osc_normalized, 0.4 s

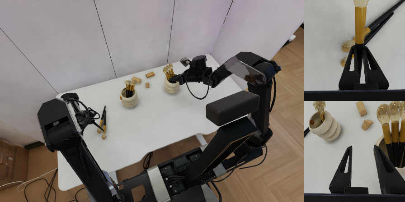R 449 -133 170, 65 58 -49, 48 -81 -34, 36. L 395 358 84, 25 -14 -96, 51 -83 25, 12. Camera -44 193 802, 51 -21 -83, -37 -93 0

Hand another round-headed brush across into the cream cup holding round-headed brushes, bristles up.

[-0.153, 0.278, 0.013, 0.183, 0.165, 0.029, 0.26, -0.071, -0.322, 0.104, -0.179, -0.163, -0.370, 1.00]
